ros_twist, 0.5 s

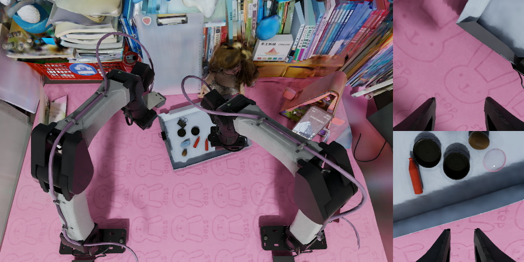R 284 -108 88, -4 -3 -100, -3 -100 3, 21. L 381 170 79, 0 0 -100, -65 -76 0, 41. Camera 48 -6 822, 37 -1 -93, -2 -100 0

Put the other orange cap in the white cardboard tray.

right_twist: {linear: {x: -0.056, y: -0.131, z: -0.005}, angular: {x: 0.01, y: -0.01, z: 0.01}}
right_gripper: {position: 0.020}
left_twist: {linear: {x: 0.000, y: 0.000, z: 0.000}, angular: {x: 0.00, y: 0.00, z: 0.00}}
left_gripper: {position: 0.041}
